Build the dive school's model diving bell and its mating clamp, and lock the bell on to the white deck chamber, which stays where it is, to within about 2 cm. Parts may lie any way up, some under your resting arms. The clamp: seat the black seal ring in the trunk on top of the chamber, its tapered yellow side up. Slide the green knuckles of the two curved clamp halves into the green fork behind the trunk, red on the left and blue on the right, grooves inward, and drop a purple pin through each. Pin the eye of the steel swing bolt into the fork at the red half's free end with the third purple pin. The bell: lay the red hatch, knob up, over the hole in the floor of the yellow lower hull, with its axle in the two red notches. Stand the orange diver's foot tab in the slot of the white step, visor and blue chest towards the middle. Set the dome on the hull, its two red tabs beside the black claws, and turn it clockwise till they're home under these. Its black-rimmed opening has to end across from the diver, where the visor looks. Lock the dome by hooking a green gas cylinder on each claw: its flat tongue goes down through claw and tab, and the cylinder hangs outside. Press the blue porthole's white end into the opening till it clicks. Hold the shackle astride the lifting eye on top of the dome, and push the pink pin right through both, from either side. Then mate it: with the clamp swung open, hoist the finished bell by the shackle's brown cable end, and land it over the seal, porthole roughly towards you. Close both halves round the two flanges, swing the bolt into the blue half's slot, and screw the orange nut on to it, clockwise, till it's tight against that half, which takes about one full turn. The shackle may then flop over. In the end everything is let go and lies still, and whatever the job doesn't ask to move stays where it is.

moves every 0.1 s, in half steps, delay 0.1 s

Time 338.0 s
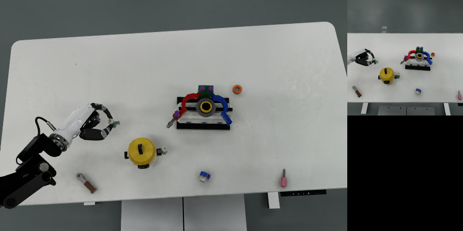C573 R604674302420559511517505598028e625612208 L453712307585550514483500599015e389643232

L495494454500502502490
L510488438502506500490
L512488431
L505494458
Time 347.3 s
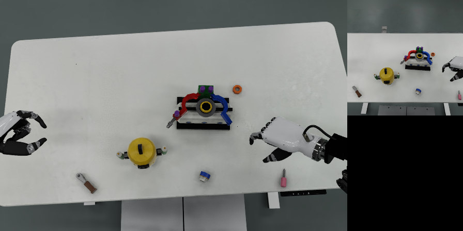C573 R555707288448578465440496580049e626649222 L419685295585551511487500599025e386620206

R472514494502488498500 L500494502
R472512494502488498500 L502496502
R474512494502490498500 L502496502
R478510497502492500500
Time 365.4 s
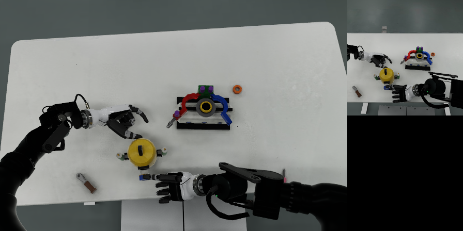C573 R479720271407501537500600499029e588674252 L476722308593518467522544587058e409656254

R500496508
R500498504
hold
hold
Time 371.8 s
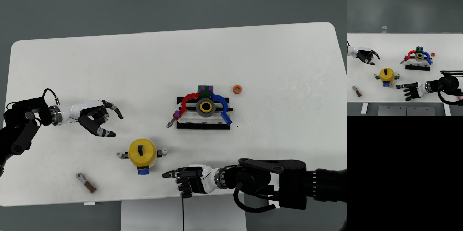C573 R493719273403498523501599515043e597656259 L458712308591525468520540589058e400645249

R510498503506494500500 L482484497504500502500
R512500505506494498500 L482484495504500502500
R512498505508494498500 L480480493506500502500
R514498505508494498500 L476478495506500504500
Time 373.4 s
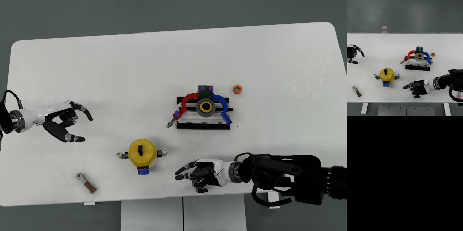C573 R502719273400497503498594534043e602649258 L440700302588538472516532594058e391633236

R512498503506494500500 L482480497
R510498503506494500500 L482480497504500502500
R514500505508494498500 L480480493504500502500
R514498505510494499500 L478478493506500502500
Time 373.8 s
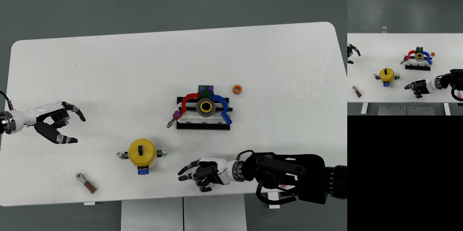C573 R504719273400498497497592539043e603648258 L435696301587541473515529594058e389630233

R514496505510492499500 L478478493506500502500
R512496503508492500500 L478478495506500502500
R512498505508494498500 L478478495506500502500
R514500505508494498500 L478478493506500504500
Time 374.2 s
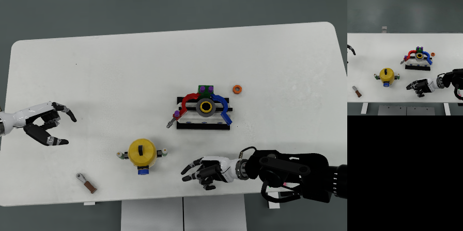C573 R507719273400499492496590544043e604646258 L430693299586544475514526595058e388628229

R510498503506494500500 L482480493
R512498505506494500500 L482480495504500502500
R514498505508494498500 L480480495506502502500
R514498505508494498500 L478478495506500502500
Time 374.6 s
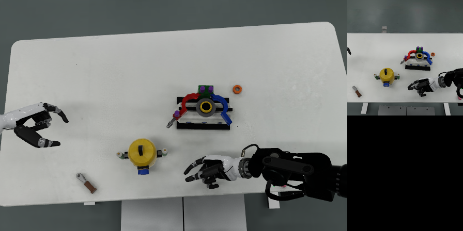C573 R508719273401500488494588547043e605645257 L427690298585547476514524596058e387626226

R512498503508492498500 L478478495504500502500
R512498503508492498500 L478478493506500504500
R514498505508494500500 L478478495506500504500
R514498505508494500500 L478478495506500502500
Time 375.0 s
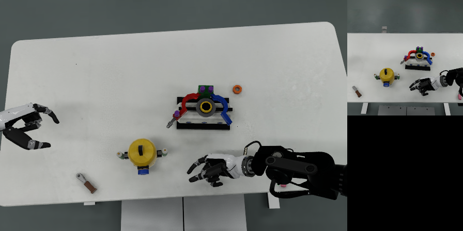C573 R511718273402501482492585551043e605644257 L421687296583551477513522597058e387625222

R512500505508494498500 L482480495
R518498503512490499500 L490488497
R526498502516484499500 L498494502
R532500506518484497500 L502496502
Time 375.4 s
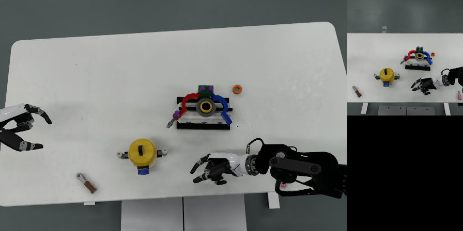C573 R514719273403503475488582556043e606643256 L419685295583551478513520597058e386624221

R520498507512492499500 L502496502
R520496505512490499500 L502496500
R526498502516484497500 L502496500
R532498506518484497500 L502496500
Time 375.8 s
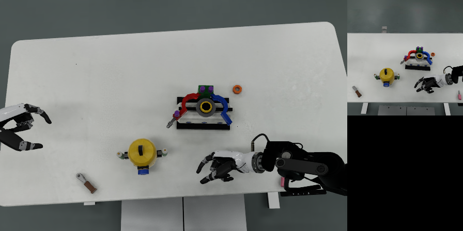C573 R519719273407509465483575564043e608640255 L419684295583551478513520597058e386624221

R520498505512490499500
R520498505512490499500
R526498502516484499500
R532498504518484497500
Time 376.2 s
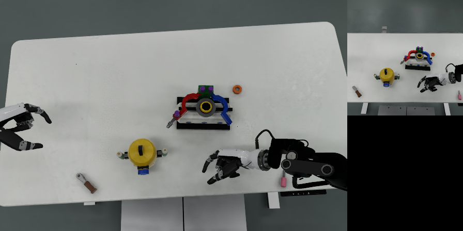C573 R523719273410513458478570568043e609638254 L419684295583551478513520597058e386624221

R520498505510492499500
R518498503510490499500
R526498502516484499500
R532498504518482497500e513494485
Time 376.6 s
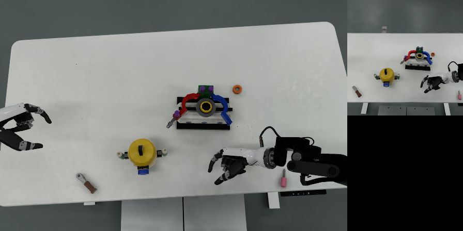C573 R527719273415518451472563572043e611637253 L419684295583551478513520597058e386624221

R532498504518484497500
R532500502516484497500
R532500500516484497500
R520498503512490499500
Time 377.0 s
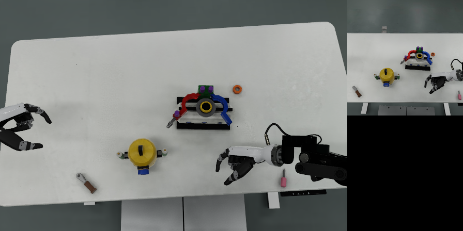C573 R534719273423528442462553576043e613635250 L419684295583551478513520597059e386624221

R520498503512490499500
R526498502516486499500
R532498504518484499500
R520498505510490499500
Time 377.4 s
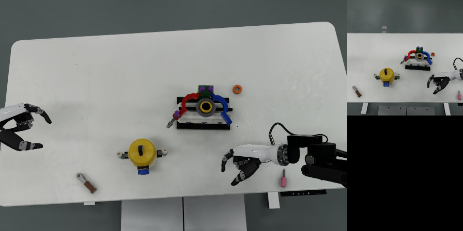C573 R538719272428533439456546577043e614634249 L419684295583551478513520597059e386624221

R520498505510490499500
R526498502516484497500
R532500504518484497500
R518496503512492499500
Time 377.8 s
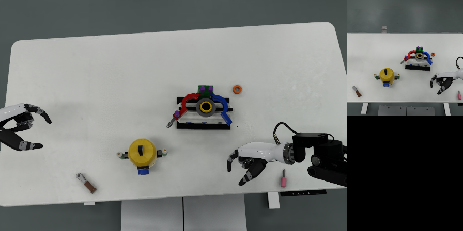C573 R543719272437542435447539576043e616632247 L419684295583551478513520597059e386624221

R520498503512492499500
R526498502516484497500
R530498504518482497500
R530498504518484499500
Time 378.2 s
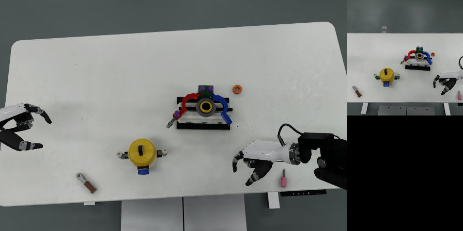C573 R547719272444549434440531574043e617631245 L419684295583551478513520597059e386624221

R532498502518484499500
R532498502518484497500 Le502490502
R520498503510490497500 Le502490502
R520498503510490499500 L502496504
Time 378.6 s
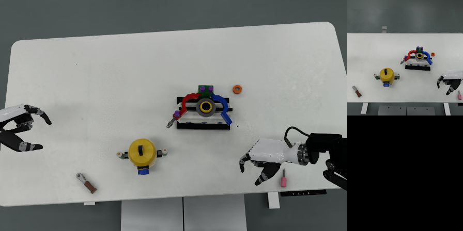C573 R552719272451557434433524570043e618629243 L419684295583551478513520597059e387623221

R526500502516484499500
R532500502518484497500 L498506498
R520498501510490499500
R520500503510490499500
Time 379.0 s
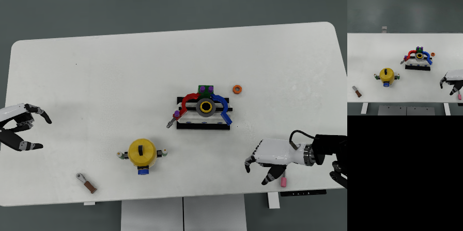C573 R557719272458564435427519566043e619628242 L419684295583551478513520597059e387623221

R526504502516486497500
R530504502518484497500
R518500499510490499500
R520502499510490499500
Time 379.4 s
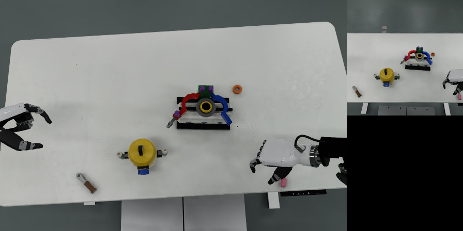C573 R561719272466571439421513560043e620627240 L419684295583551478513520597059e387623221

R526506500514484497500
R532510500516484497500
R522506499510490499500
R522508497510490499500
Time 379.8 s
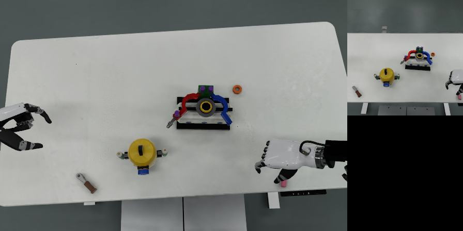C573 R565720272472577442415509553043e621627239 L419684295583551478513520597059e387623221

R524510499514486499500
R526510498514488497500
R522508499510490497500
R520508499510490499500
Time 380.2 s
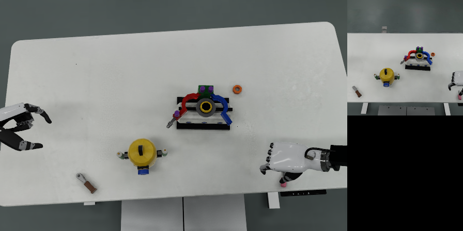C573 R570722272479583448411505545043e621627237 L419684295583551478513520597059e387623221

R520510499510490499500
R520510497508492498500
R518508497508492498500
R516508497506492498500
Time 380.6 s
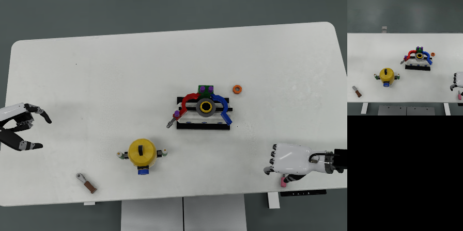C573 R573724272482586453408503539043e622627237 L419684295583551478513520597059e387623221

R516508499506494498500e498494506
R512506499504496498500
R506500508506494498500
R506502504506494498500
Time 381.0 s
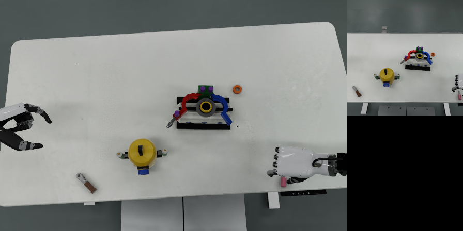C573 R575725272485588455407502536043e621627237 L419684295583551478513520597059e387623221

R508504500506496498500
R510506499504496498500
R508506496502496500500
R508504498502496500500
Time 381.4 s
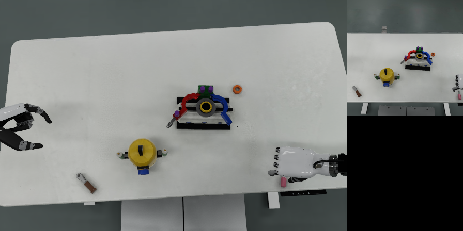C573 R577726272487590458405501532043e622627237 L419684295583551478513520597059e387623221

R508506496504496498500
R508506498
R508504498502496500500
R508504498504496498500
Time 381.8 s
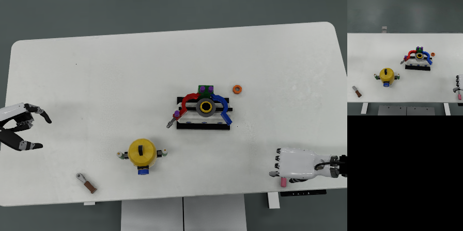C573 R578727272488591460405501530043e622628237 L419684295583551478513520597059e387623221

R508506496504496498500
R506504496
R510504499502496498500
R510504499
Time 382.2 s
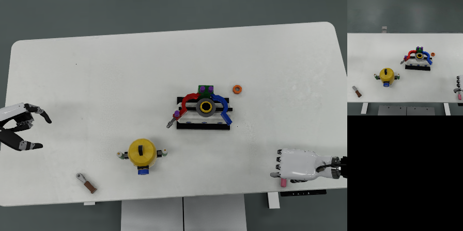C573 R579728272490592462404500528043e622628237 L419684295583551478513520597059e387623221

R506504498502498500500
R504504498
hold
hold
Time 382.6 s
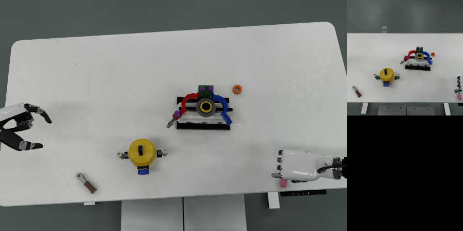C573 R580728272490592463404500526043e622628237 L419684295583551478513520597059e387623221

hold
hold
R502506496502498498490
R504512494502496498490
R502514494502498500495
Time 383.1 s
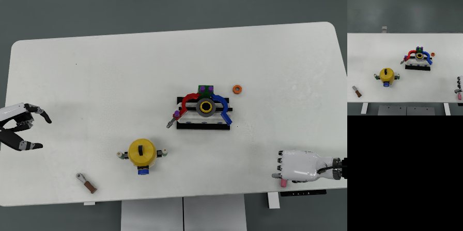C573 R580729272491593464403501525041e622628237 L419684295583551478513520597059e387623221

R504514496
R502514494502498500500
R502512496
R502510496502498500500
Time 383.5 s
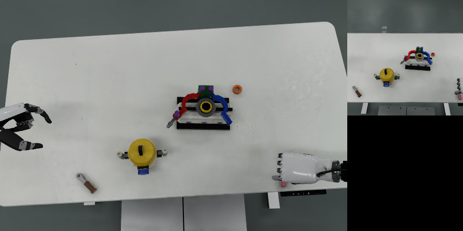C573 R581732271491593465403500524039e622630237 L419684295583551478513520597059e387623221

R504510496
R504510496
R502508498502498498500
R500506498
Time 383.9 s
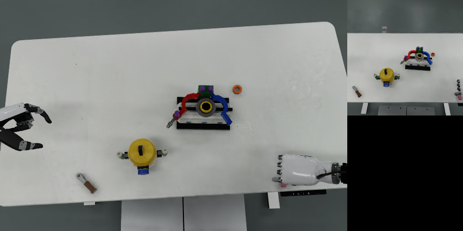C573 R581734270492594466403500523039e622631237 L419684295583551478513520597059e387623221

R500506498e504510492
R500506498e504512492
R507510490
R504508494
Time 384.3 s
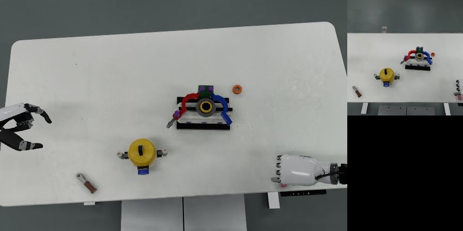C573 R581735270492594467402500522039e622633237 L419684295583551478513520597059e387623221

R502508498
R500508498
R500506498
R500506498
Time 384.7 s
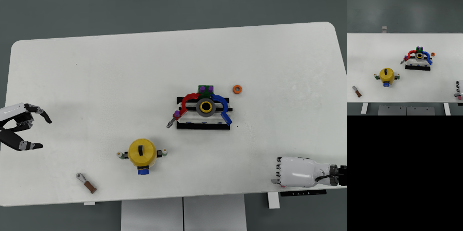C573 R581736269493594467403500522039e622633237 L419684295583551478513520597059e387623221

R500506498
R500504498
hold
hold
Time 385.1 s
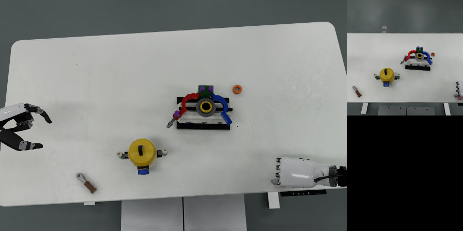C573 R581737269493594467403500522039e622634237 L419684295583551478513520597059e387623221

hold
R500500502502498500465
R500500500502498500465
R500500500500500500491
R500500500500500500491
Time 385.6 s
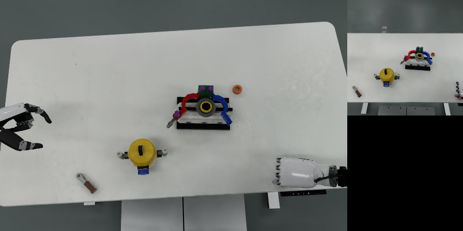C573 R581737269493594467402500522014e622634237 L419684295583551478513520597059e387623221

R502500500500500500491
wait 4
R500488500
R500476500
R500476504
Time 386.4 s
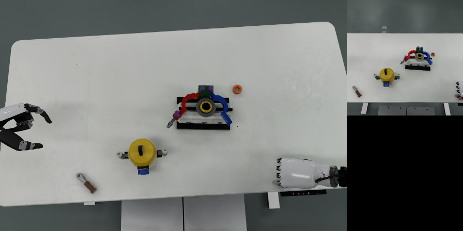C573 R581735268493594467402500522014e622633236 L419684295583551478513520597059e387623221

R500476504
R500472502
R502468504
R502472506
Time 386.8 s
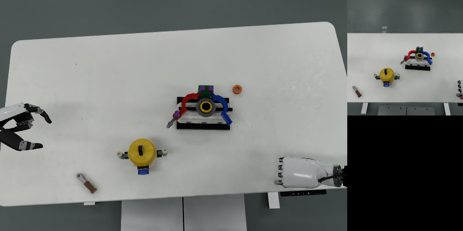C573 R581730268493594467402500522014e623630234 L419684295583551478513520597059e387623221

R502484504
R500494504
hold
hold
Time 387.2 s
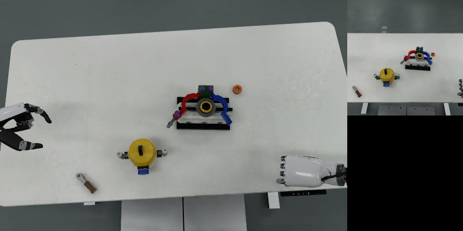C573 R582728269493594467402500522014e624628233 L419684295583551478513520597059e387623221

hold
R486498499500496500491
R474498498500494500491
R468498500500492500491
R470498500500492500491
R470498500500492500491
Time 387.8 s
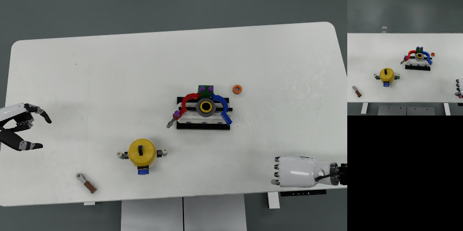C573 R576728268495594466401500517014e623628235 L419684295583551478513520597059e387623221

R468500500500492500491
R468500500502492500491
R470498498502492500491
R470498498500492502491
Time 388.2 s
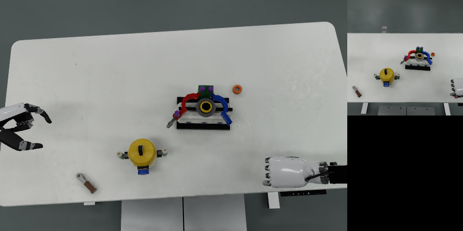C573 R571728268497594466401501512014e622629237 L419684295583551478513520597059e387623221

R468498500500492502491
R468500498500492500491
R468500498500490500491
R468498498500490500491
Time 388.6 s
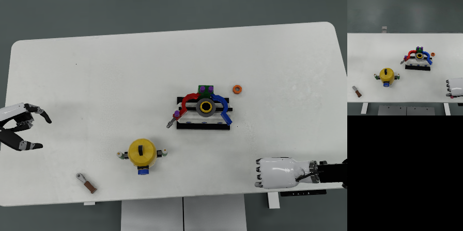C573 R565727268498594466400500507014e621629239 L419684295583551478513520597059e387623221

R468498498500492500491
R468498498500492500491e482494527
R470500500500492500491e482492527
R466494506504490502491
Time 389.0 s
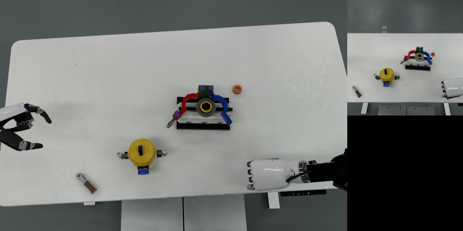C573 R559727267500594465400501501014e618629244 L419684295583551478513520597059e387623221

R468498500502492500491
R468498498500492500491
R468498500500490500491
R468500498500490500491
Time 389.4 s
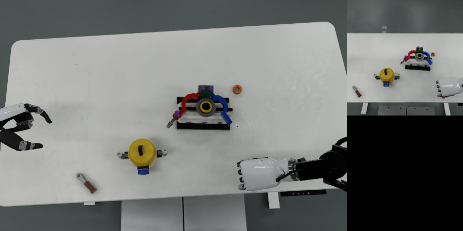C573 R553727267502594466400500495014e615630248 L419684295583551478513520597059e387623221

R468500496500492500491
R468498498500492500491e476492527
R470498498500492500491e474490529
R466496504502490502491
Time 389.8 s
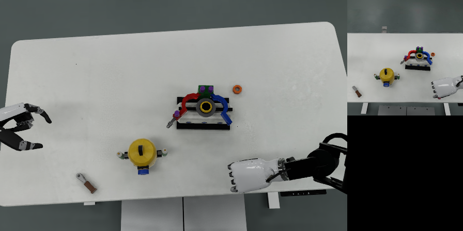C573 R548727266504594465400501491014e612630251 L419684295583551478513520597059e387623221

R466498500502492502491
R468500498500492500491
R468502498500490500491
R470502498500490500491
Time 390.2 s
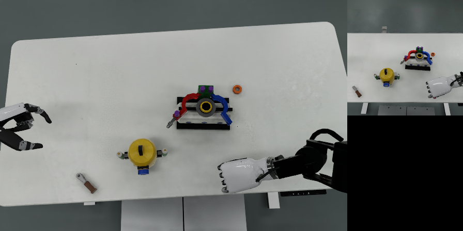C573 R541727266506594466401500484014e607630256 L419684295583551478513520597059e387623221

R474502496500492500491
R476500499500494500491e473492520
R482500499e475490519
R482502505504494500491
